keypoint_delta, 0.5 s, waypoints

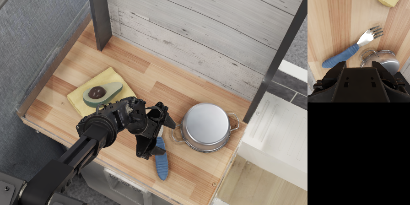R 16 790 270, 44 89 7, 38 -26 89, 40. Camera 843, 0 92 39, 100 0 0

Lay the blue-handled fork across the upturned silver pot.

R525491493425515517470523471
